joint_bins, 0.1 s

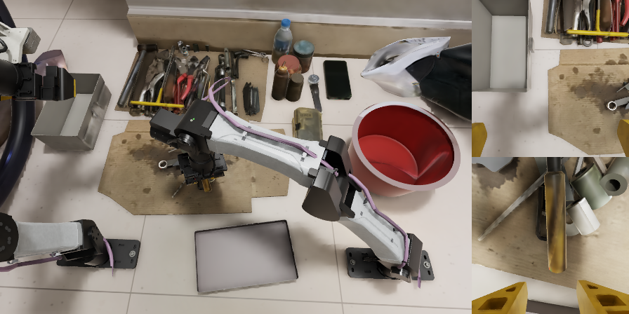R joints 67 142 140 -83 -3 49, 182 100 90, -1 9 -100, 32 -94 -9, 36. L joints 14 77 98 -84 7 11, 273 407 304, 47 -1 -88, 2 -100 2, 94. Camera -83 -6 722, 46 4 -89, 4 -100 -2

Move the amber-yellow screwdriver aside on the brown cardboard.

128 128 128 128 128 128 96 128 128 128 128 128 128 255
